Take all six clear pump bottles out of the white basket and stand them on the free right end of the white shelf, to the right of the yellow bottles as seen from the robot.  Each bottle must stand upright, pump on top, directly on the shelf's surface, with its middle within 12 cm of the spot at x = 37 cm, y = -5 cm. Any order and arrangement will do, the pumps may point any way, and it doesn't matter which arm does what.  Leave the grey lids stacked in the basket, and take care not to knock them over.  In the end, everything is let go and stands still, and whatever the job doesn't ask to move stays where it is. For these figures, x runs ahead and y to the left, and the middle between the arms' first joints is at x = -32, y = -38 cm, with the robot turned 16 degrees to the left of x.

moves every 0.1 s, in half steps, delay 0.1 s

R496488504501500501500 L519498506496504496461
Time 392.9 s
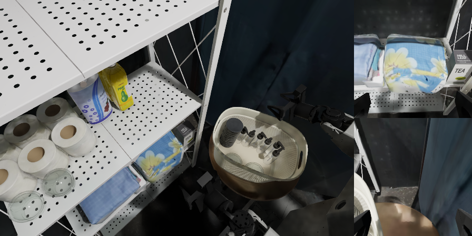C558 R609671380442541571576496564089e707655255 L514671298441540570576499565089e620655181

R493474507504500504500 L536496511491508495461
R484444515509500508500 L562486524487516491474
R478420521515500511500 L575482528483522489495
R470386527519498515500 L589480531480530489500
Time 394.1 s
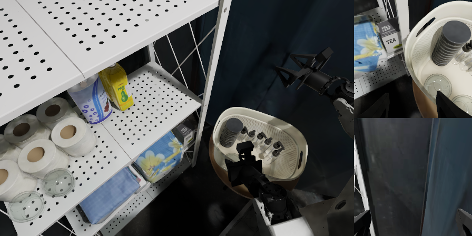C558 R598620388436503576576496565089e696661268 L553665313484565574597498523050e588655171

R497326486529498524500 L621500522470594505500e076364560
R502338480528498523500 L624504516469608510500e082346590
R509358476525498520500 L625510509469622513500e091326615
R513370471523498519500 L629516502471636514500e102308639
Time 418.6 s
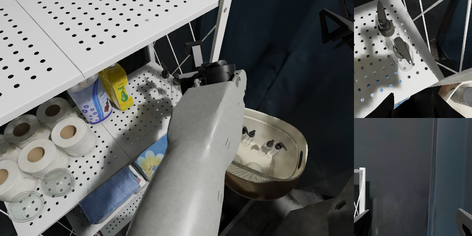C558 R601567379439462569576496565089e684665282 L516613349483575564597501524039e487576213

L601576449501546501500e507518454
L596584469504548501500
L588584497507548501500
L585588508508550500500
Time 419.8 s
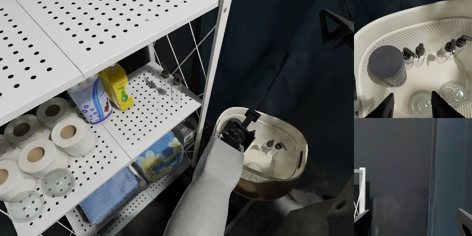C558 R601567379439462569576496565089e684665282 L569671339553569549569499428039e495602219

L609576533507538495500e558596570
L621592525504536496500e569604569
L624598514501530496500e570594565
L621580511500524494500e569582555
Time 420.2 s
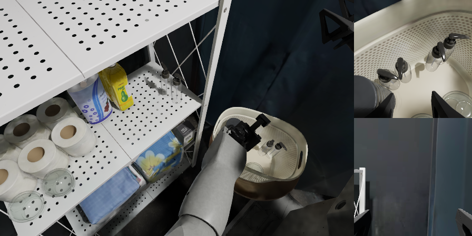C558 R601567379439462569576496565089e684665282 L585686344563568538551501414039e503615231

L585544514501514496500
L559524516501508499500
L529510519
L516508515e527530500
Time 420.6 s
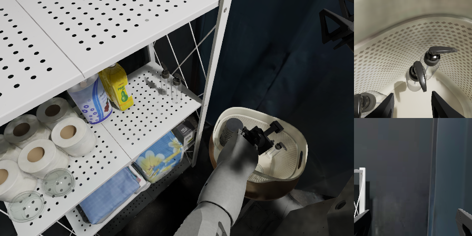C558 R601567379439462569576496565089e684665282 L602697344568566530541498409039e513626238

L513502509e525532491
L517504502501502499500
L514506497
L506496505
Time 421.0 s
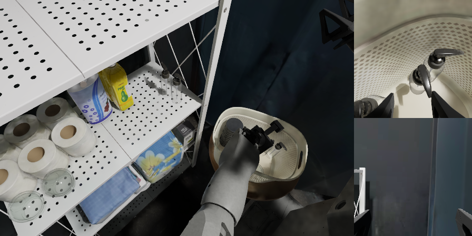C558 R601567379439462569576496565089e684665282 L604698345568567530541499409039e516630238

L502490510
L499490510
L500490508
L500492508
L502494507
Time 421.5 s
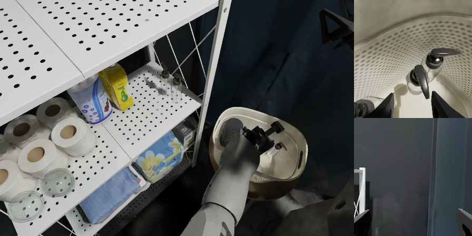C558 R601567379439462569576496565089e684665282 L604699345568567530541499409039e516630238

L502496504
L501496501
hold
hold
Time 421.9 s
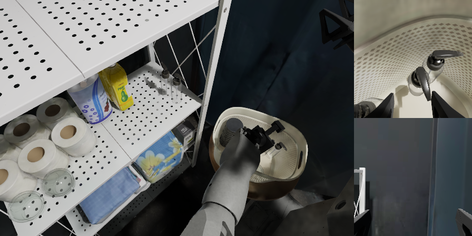C558 R601567379439462569576496565089e684665282 L604698346568567530541500409039e516630239

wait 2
L511506500500492500500
L524510498501484499500
L534524496500484497500
L545536490497490497500
L539532496497496497500
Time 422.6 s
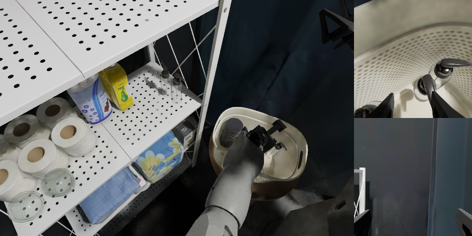C558 R601567379439462569576496565089e684665282 L606698348565566538548503412039e518633237

L530520506e530528500
L519510506e523520499
L512508505
L510508495
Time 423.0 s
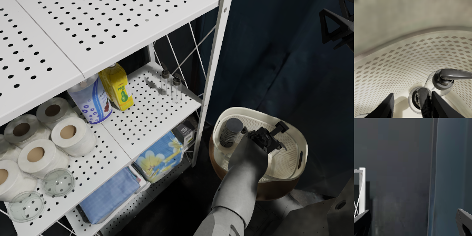C558 R601567379439462569576496565089e684665282 L611703349565565539550502413039e524638237

L507506495
L504504496
L504502496
L503502497
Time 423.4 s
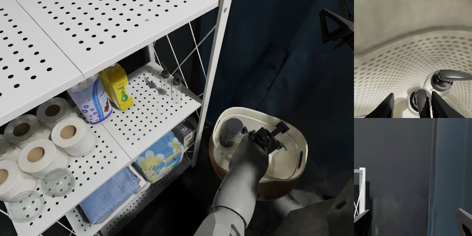C558 R601567379439462569576496565089e684665282 L612703348565565538550501413039e524638237

hold
hold
hold
L504502493500498500460
L507504487499498501460
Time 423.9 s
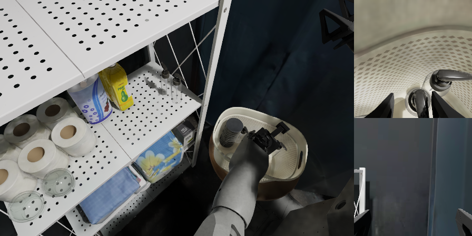C558 R601567379439462569576496565089e684665282 L612704348565565538550501413033e524638237

L504506487499500501474
L502504491499502501483
L498504496500500500483
L497502497500500500484
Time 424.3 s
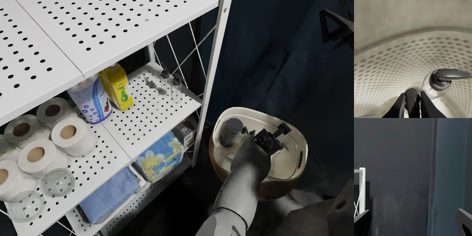C558 R601567379439462569576496565089e684665282 L613704347565566539550501414017e524638236

L497502497
L497502497
L497502497
L497502497
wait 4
L494486503
L490470507
L481446509
L479422514
L461386516
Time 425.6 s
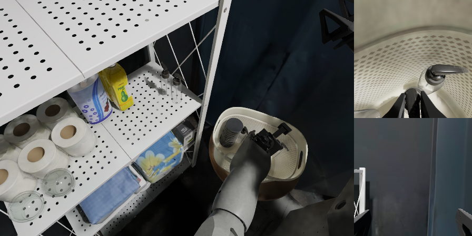C558 R601567379439462569576496565089e684665282 L612700346565567537550499413017e522636235

L448366512503496500490
L425352504503494500490e448454465
L411348496503494500490e449452455
L406354487501490501490
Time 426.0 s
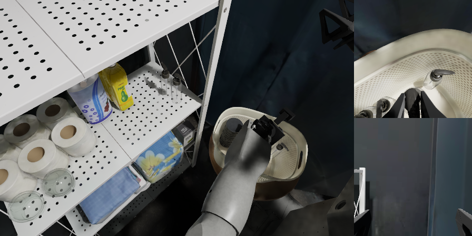C558 R601567379439462569576496565089e684665282 L601673347564566539552500415017e513628232

L404360482501488501490
L399366483501482501490
L390370486503474503490
L383388485503466503490
